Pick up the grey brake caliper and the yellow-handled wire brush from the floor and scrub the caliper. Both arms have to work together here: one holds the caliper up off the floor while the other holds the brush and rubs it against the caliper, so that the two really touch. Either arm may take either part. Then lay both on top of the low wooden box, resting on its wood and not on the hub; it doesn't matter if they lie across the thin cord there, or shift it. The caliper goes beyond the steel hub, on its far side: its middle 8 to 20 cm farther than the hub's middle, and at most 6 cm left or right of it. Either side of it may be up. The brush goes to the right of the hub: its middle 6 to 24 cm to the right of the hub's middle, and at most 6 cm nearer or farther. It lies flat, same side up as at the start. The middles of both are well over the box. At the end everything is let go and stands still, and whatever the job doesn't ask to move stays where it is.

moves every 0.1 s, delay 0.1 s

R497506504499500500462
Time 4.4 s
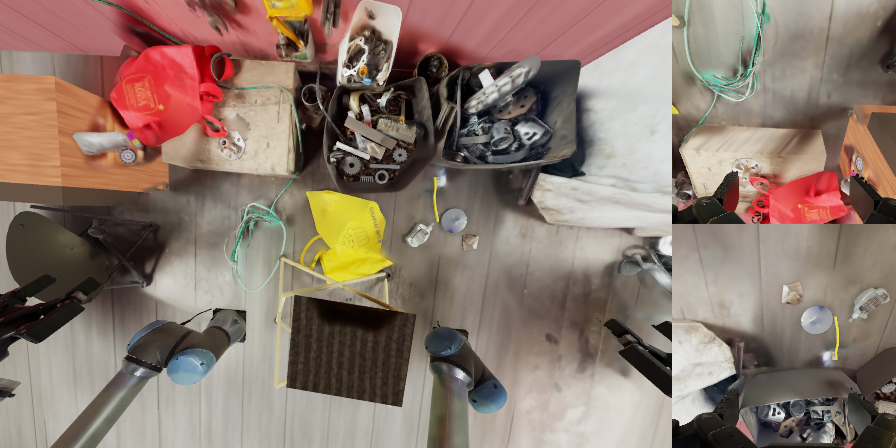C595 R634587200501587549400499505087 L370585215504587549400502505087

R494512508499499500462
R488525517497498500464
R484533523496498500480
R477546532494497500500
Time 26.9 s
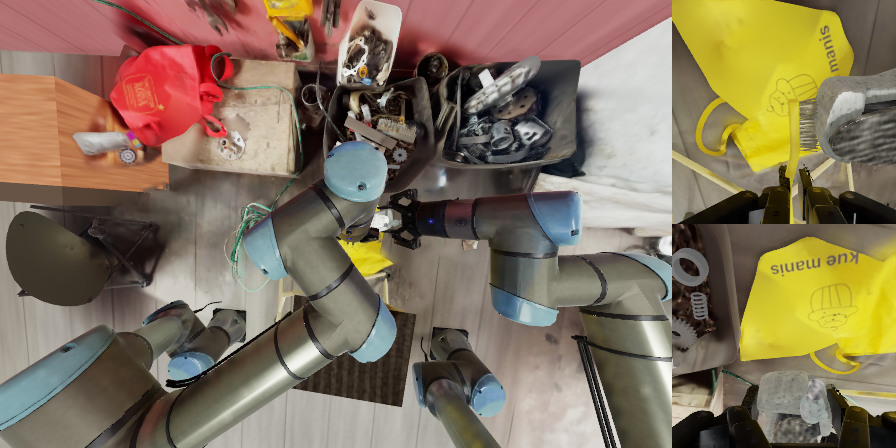C595 R527628241439579493511501401058 L506628224504590457599491492009

L501500507
L501500519
L502501523
L501501517
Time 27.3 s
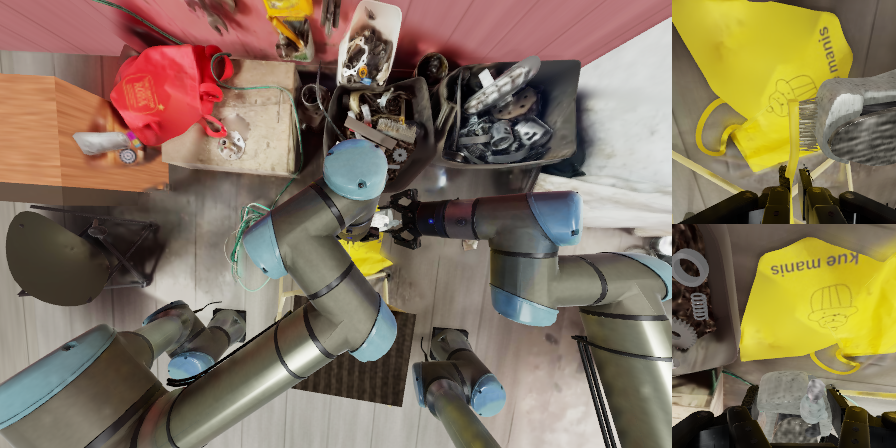C595 R527628241439579493511501401058 L507627228505590457599491492009

L501501508
L500501492
L499501483
L499501478
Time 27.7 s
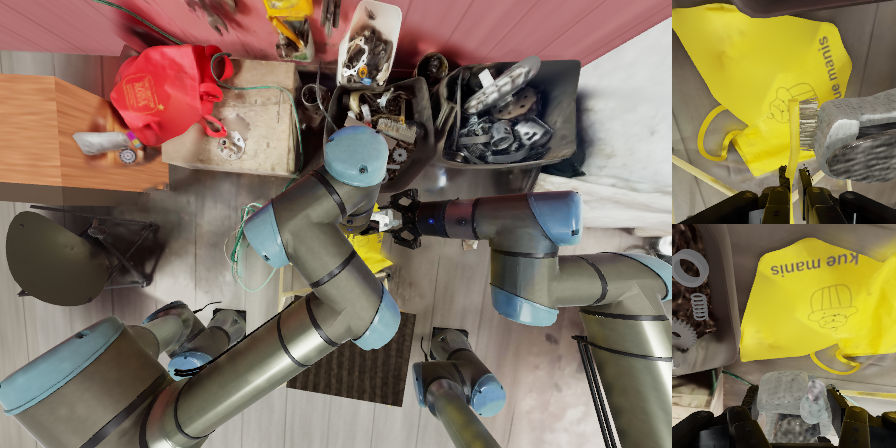C595 R527628241439579493511501401058 L507628227504590457599491492009

L499500482
L500500496
L500500507
R499500500 L501500519
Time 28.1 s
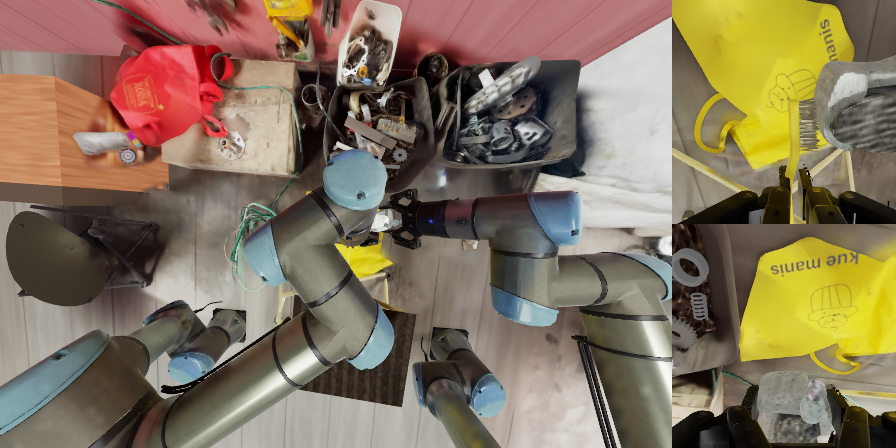C595 R527628241439579493511501401058 L506627224505590457599491492009

L501501523
L501501517
L501501508
L500502492
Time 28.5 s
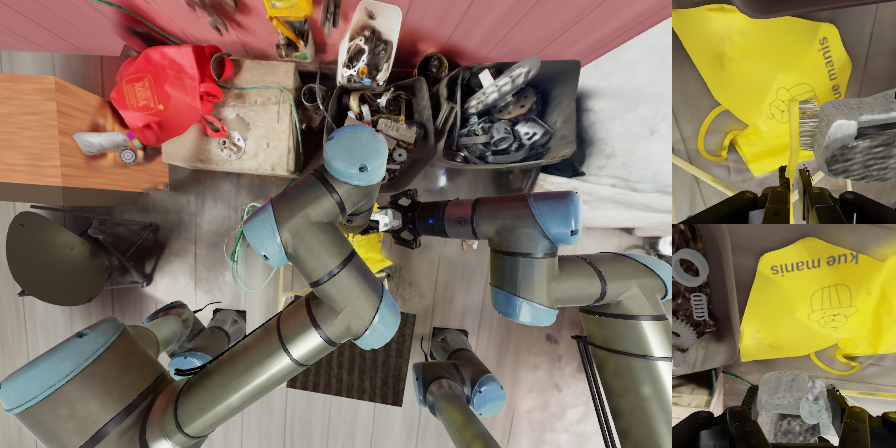C595 R527628241439579493511501401058 L507627230504590457599491492009

L500502483
L500501478
L500499482
L500499495
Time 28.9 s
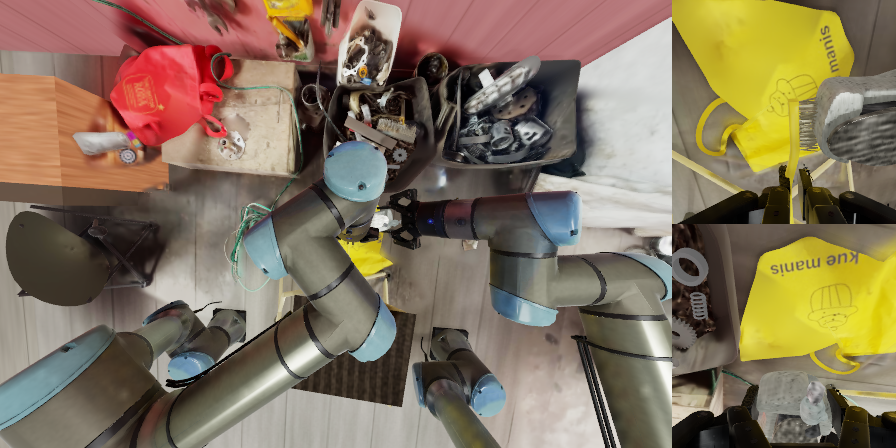C595 R527628241439579493511501401058 L506628224504590457599491492009

L501500506
L502500519
L502501523
L502501517
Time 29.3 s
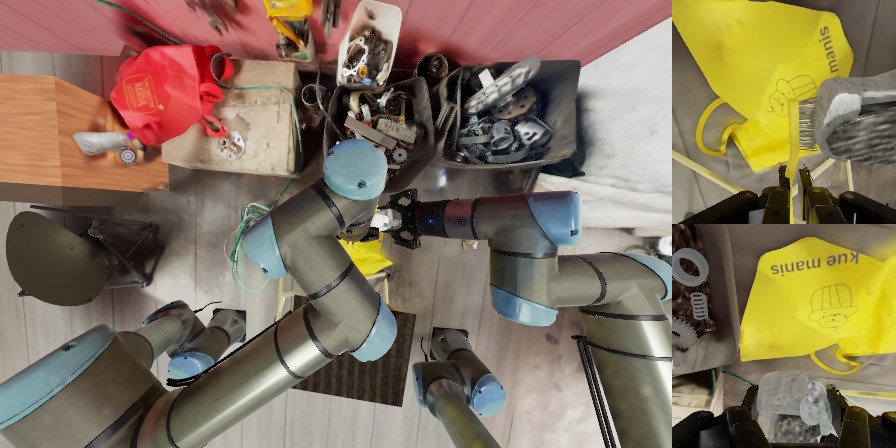C595 R527628241439579493511501401058 L506627228504590457599491492010

L501501507
L500501492
L500501483
L500500478
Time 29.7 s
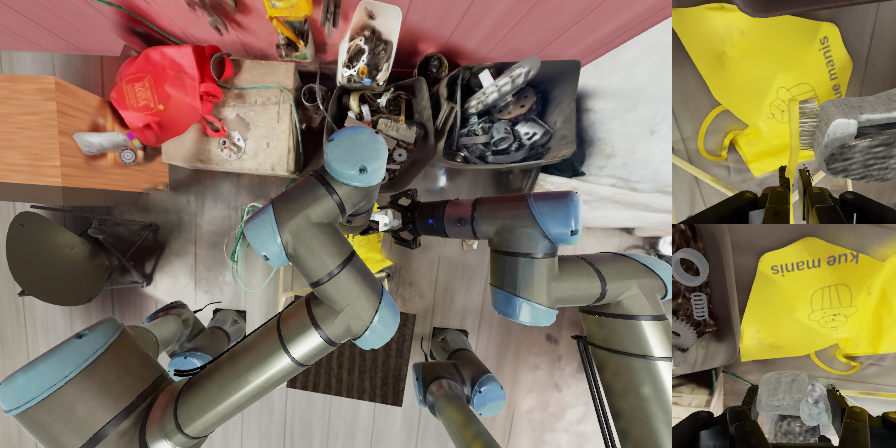C595 R526628241439579493511501401058 L506628227504590457599491492009

L500499482
L500500490
L501500496
hold
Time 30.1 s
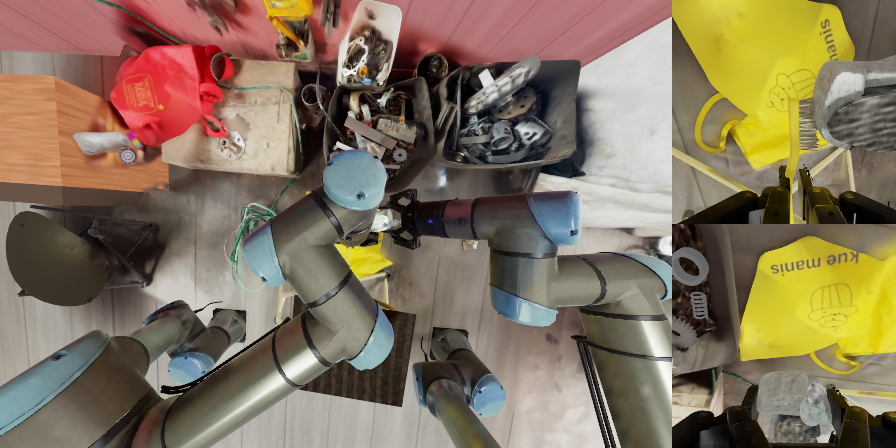C595 R526628241439579493511501401058 L506628223504590457599491492009

hold
L494500501
L487500502
L474501509500498500491
L466501517500496501491
R498500501499501500490 L458502531500492502491
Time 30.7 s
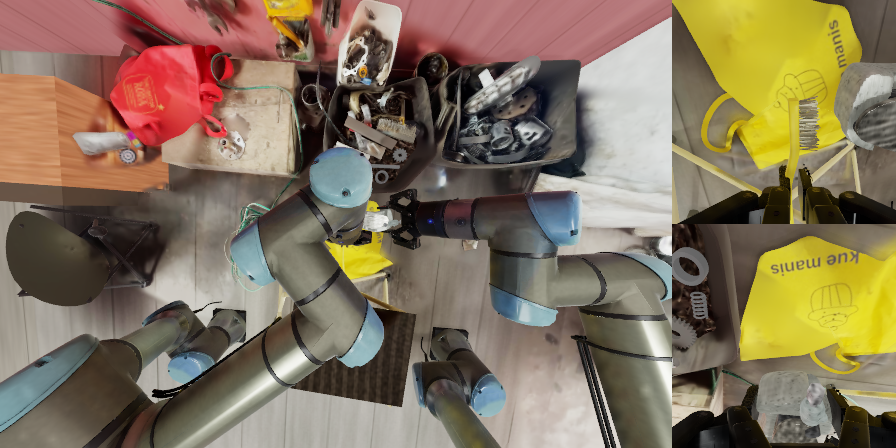C595 R526628241439579493511501401058 L499628225505590457599491494009

R495500502499502500490 L456503539500490502491
R487499504500505500490 L454504551500486502491
R480497506500507500490 L455506556499485503491
R472497507500510500490 L455506562499483503491
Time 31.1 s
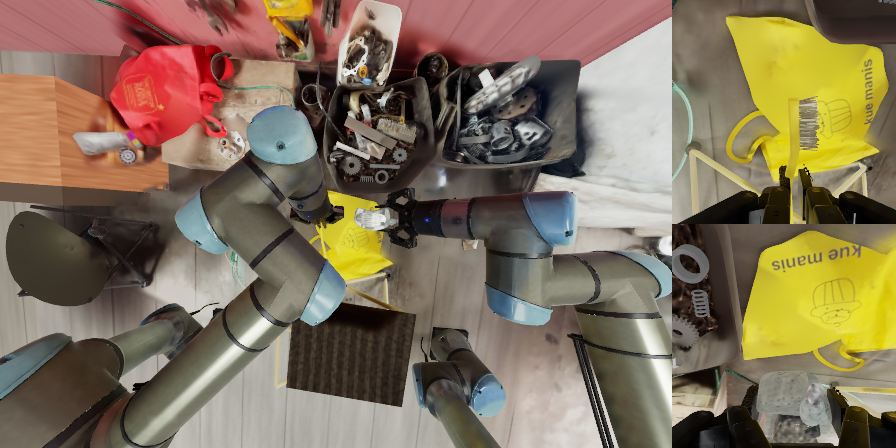C595 R522628242438579496506500400058 L483629242510590458599494509009

R469497509500511500490 L455506561499483503491
R467497510500512500490 L456506559500484503491
R467497510499512500490 L459506557500485503491
R467496510499512500490 L460507555500486503491
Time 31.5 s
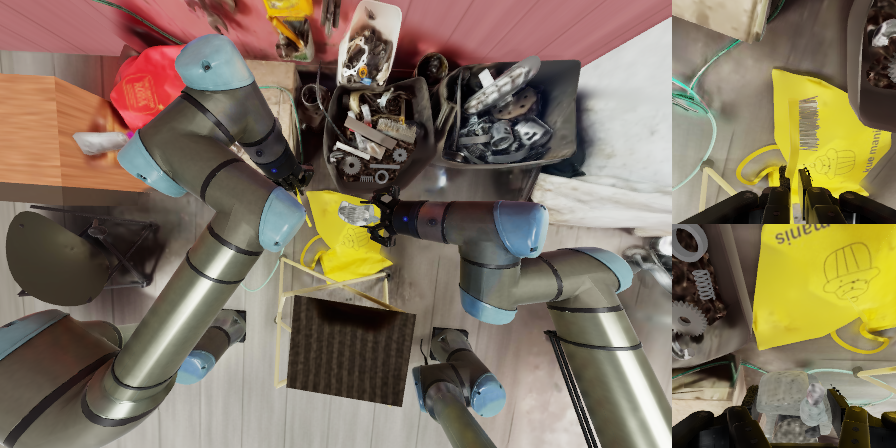C595 R511627246438579505492500400058 L467630263515590460596497529009

R467496510500511500490 L460507554499486502491
R468496510500511500490 L459511553499488502491
R469496510500511499490 L458514553499491502491
R471496509500510499490 L462516546500495501491
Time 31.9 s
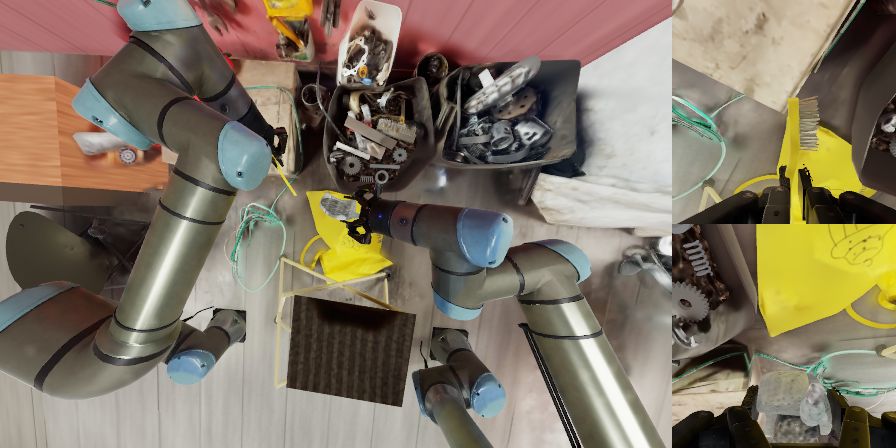C595 R499625249440579513478499403058 L453633283519590462590499544009

R473497508500509500490 L467517539
R481498506500507500490 L478513524
R487498505500505500490 L485510517
R495499503 L493505506
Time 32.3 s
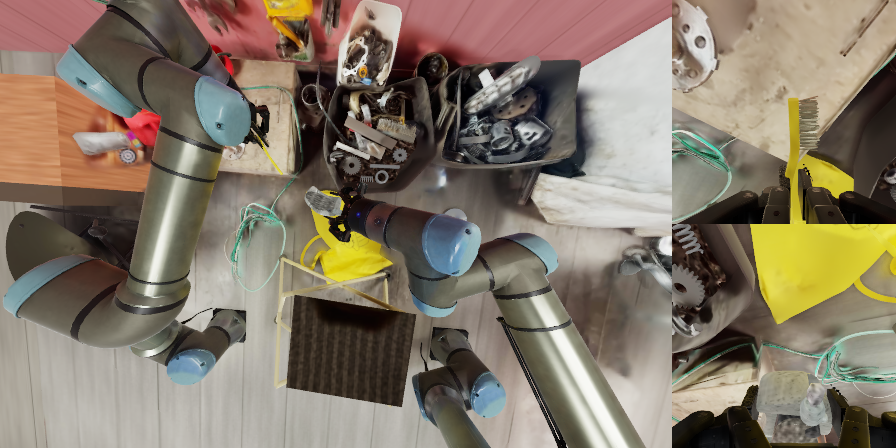C595 R491624251442579518469499405058 L444638293520591462589499545009

R497499501 L496503504
L498501500
hold
L498502500
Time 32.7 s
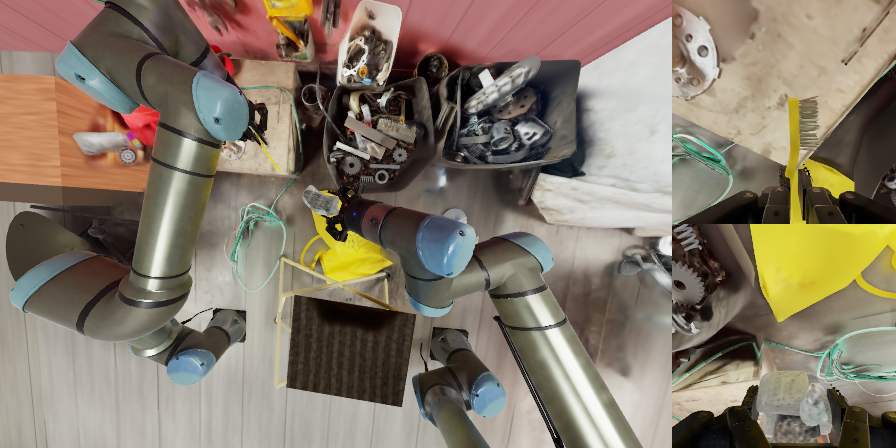C595 R490624251442579519468499405058 L443638294520591462589499545009

L498502500
hold
hold
hold
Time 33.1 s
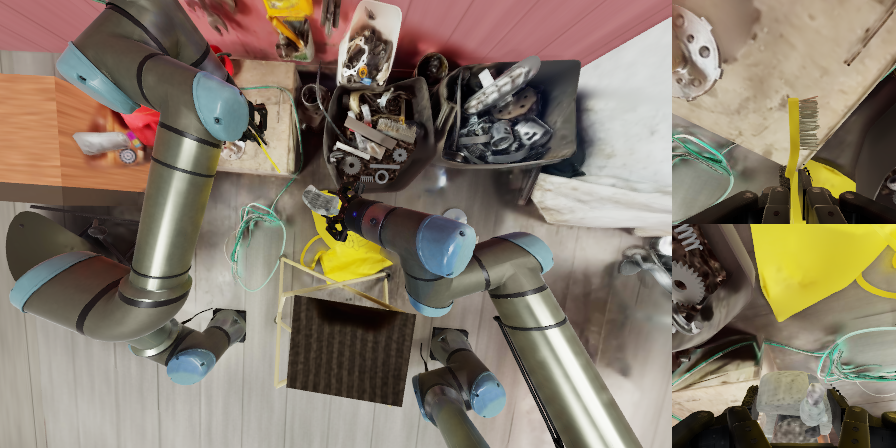C595 R490624251442579519468499405058 L442639294519591462589500545009

hold
L498505502
L496509504
L491520508
L488529511
L487533512500500501491
L488532511
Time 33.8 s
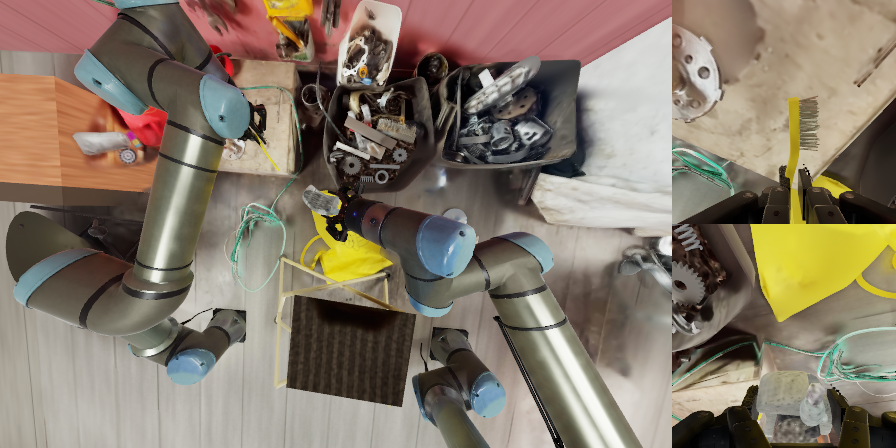C595 R490624251442579519468499405058 L439647298519591462589500545009

L492525507
L495521504
L499512501
L500509500
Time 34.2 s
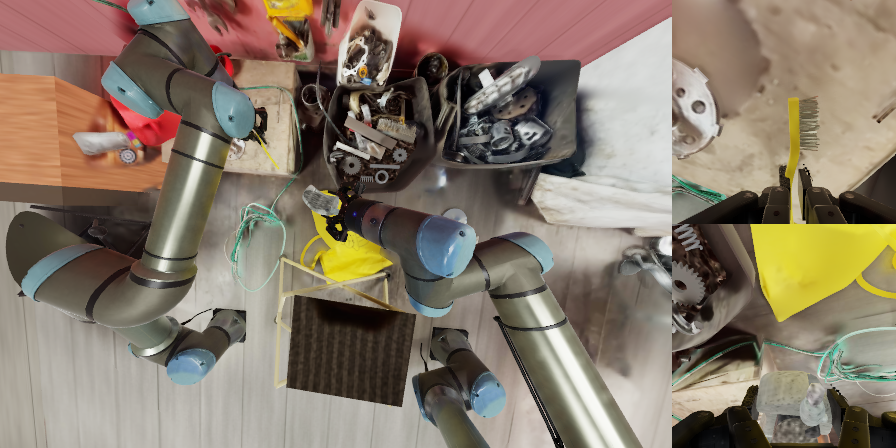C595 R490624251442579519468499405058 L436655300519591462589500545009

L500504500
L500502500
hold
hold
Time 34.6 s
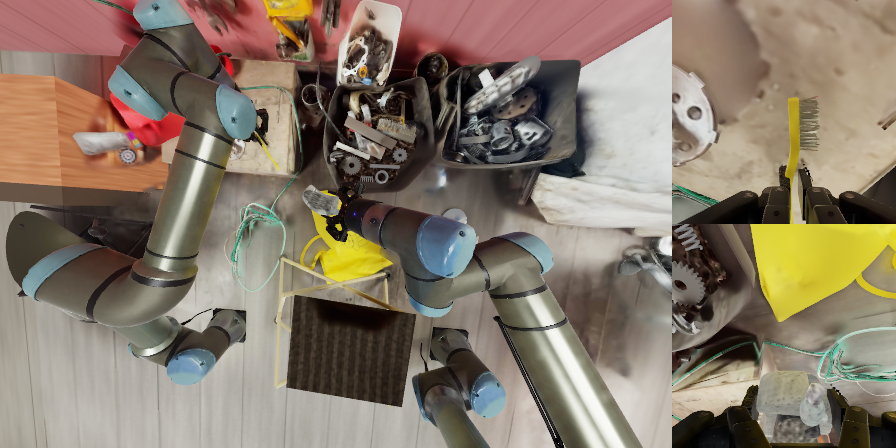C595 R490624251442579519468499405058 L436656300519591462589500545009

L500500500499500500514
L500500500499500500514
L500500500500500500514
L501500500500499500505
